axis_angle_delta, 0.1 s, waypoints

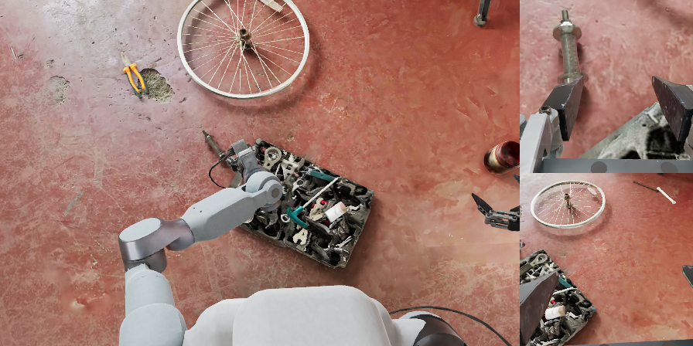R 299 -464 539, 77 28 -58, 35 -94 1, 101. L 543 102 93, 62 26 -74, 41 -91 2, 58. Camera 120 47 1452, 24 -1 -97, -5 -100 0

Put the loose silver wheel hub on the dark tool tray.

left position: -0.7 4.9 -1.1; rotation: 0.06 0.10 0.99 10.1; gripper: 5.8
